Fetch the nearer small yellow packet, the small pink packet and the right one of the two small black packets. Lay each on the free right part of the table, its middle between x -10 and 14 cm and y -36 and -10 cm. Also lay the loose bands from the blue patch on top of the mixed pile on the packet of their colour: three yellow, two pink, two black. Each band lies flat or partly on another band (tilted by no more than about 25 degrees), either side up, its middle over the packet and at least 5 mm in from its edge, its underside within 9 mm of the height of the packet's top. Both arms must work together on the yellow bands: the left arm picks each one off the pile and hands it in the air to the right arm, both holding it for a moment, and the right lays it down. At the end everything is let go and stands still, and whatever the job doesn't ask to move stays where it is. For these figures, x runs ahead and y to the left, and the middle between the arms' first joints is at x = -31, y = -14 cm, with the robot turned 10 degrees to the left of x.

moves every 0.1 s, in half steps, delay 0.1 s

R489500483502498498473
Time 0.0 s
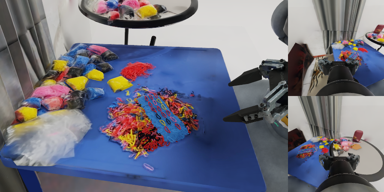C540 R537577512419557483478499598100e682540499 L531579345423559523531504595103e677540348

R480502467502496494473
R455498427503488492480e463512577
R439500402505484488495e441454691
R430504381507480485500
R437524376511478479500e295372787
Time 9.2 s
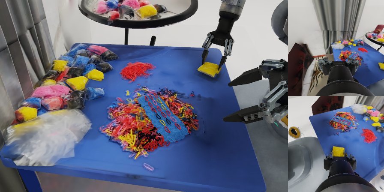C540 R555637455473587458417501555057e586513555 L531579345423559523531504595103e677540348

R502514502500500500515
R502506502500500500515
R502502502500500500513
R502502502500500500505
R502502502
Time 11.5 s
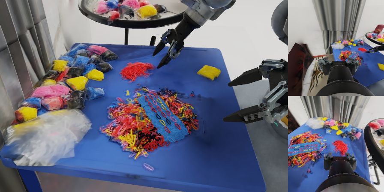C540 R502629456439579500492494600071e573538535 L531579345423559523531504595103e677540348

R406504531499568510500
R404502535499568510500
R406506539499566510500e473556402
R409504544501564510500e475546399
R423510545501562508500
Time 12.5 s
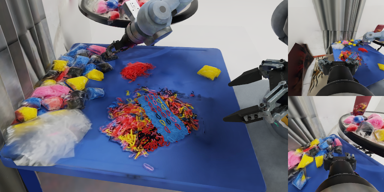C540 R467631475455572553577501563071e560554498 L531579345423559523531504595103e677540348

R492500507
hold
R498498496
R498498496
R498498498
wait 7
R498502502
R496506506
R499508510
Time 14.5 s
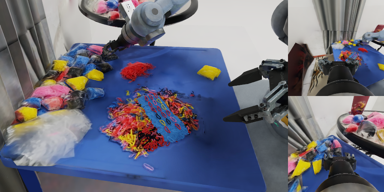C540 R465634478455571554578502562071e559554497 L531579345423559523531504595103e677540348

R501516508e490490503
R495508510
R497508508
R496510506
R496512506
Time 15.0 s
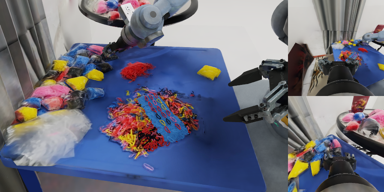C540 R464636480455571554578502562071e558553497 L531579345423559523531504595103e677540348

R498512504
R498512504
R500510502500500498460
R504506500500500498460e494494500
R504502500500500500460e494494500
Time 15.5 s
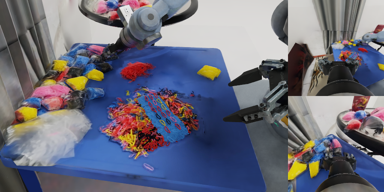C540 R464638481455571554578502562052e558553497 L531579345423559523531504595103e677540348

R500500500502500500460
R500502500500500500460
R500502500500500500460
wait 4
R507484489
R511466481
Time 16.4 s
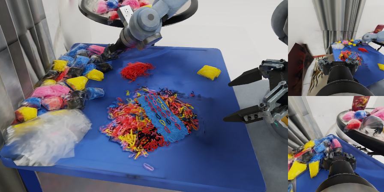C540 R465638481456571555579501562052e558552499 L531579345423559523531504595103e677540348

R513458453500482500490
R517462431500466502490
R553474422500452500490
R579482420498444498490
R610492434498442498490
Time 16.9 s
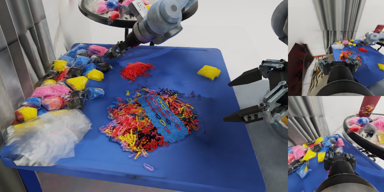C540 R476629466439571537552501585052e565550512 L531579345423559523531504595103e677540348

R628494441498442500490e583504592
R633500449498438498490e589494596
R625502449498434496490
R610496460500434498490
R606496461500432498490
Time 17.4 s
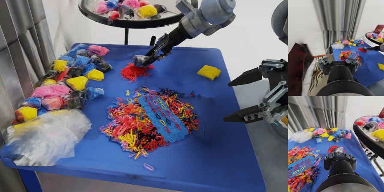C540 R501629456429571502503501600052e579546532 L531579345423559523531504595103e677540348

R586506470498444498490e553454565
R565514479500456500490e545468545
R539536489500478500490
R518550499
R504542500
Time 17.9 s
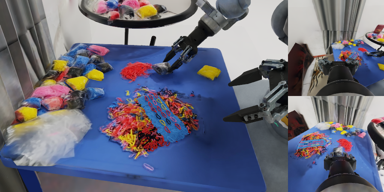C540 R515634451432570479472502596052e588539543 L531579345423559523531504595103e677540348

R502528504
R502514502500500500515
R502506500500500500515
R502502498500500500513
R502502498500500500505
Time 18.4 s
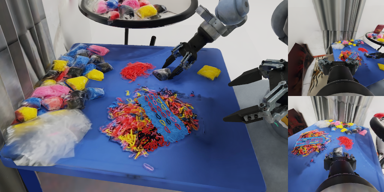C540 R515638451432570479472501596065e588540542 L531579345423559523531504595103e677540348

hold
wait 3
R500476500
R500452500
R472442504500512504492
R447446510501524508492
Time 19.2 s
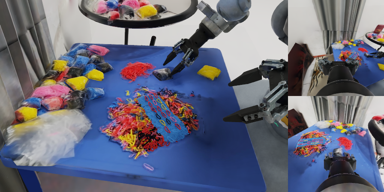C540 R512631453430570485478500598062e587544538 L531579345423559523531504595103e677540348

R405468517501542514494
R374488527503558520500e480588409
R366502537503562520500e482596389
R375512555503564518500
R373510571505560516500
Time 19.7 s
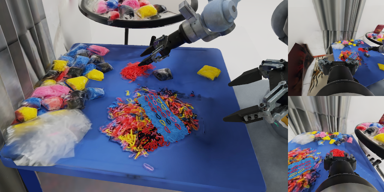C540 R486628460422559520523498597059e581556521 L531579345423559523531504595103e677540348

R375508573505554514500
R379502583507550516500e468534392
R389504582507548514500e468526386
R425520579503540508500
R441514578504530506500
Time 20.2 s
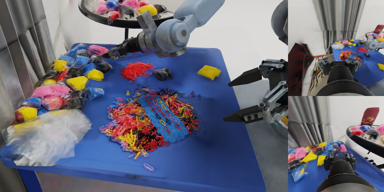C540 R459629475430549553561501579059e572563496 L531579345423559523531504595103e677540348

R458510565504522504500
R469508548502516504500
R486504527500508502500
R495500512
R496498502
